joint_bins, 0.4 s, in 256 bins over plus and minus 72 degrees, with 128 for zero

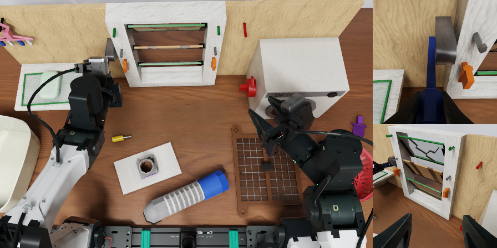R joints 3 36 34 -12 -30 -7, 263 -154 302, 82 54 -20, 55 -84 0, 48. L joints -8 75 39 8 -8 -5, 397 214 193, 89 1 -45, 2 -100 1, 20. Camera 13 8 914, 33 0 -94, 0 -100 0

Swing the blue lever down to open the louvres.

128 128 128 128 128 128 133 128 129 123 140 129 129 50
